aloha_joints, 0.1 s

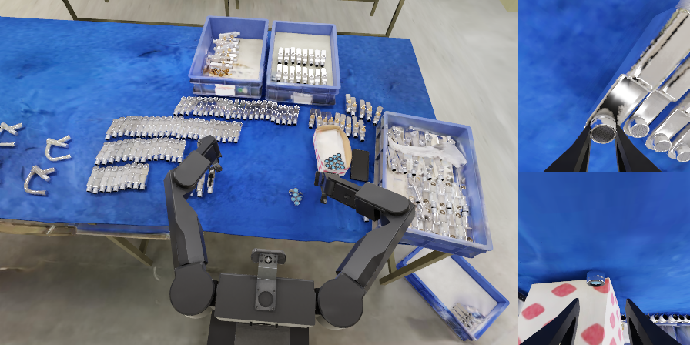R joints -90 37 115 -86 59 46 -20, 578 -251 52, 52 -3 -85, 7 100 1, 43. L joints 90 -20 -122 40 -46 -50 69, 598 286 60, -11 0 -99, -60 80 7, 22. Camera -111 19 1220, 52 3 -86, 7 -100 1
[1.565, -0.345, -2.122, 0.692, -0.800, -0.879, 1.196, 0.22, -1.565, 0.648, 2.004, -1.503, 1.024, 0.794, -0.353, 0.43]

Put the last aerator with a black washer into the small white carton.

[1.570, -0.354, -2.117, 0.678, -0.798, -0.881, 1.190, 0.11, -1.562, 0.644, 1.999, -1.491, 1.016, 0.808, -0.353, 0.44]
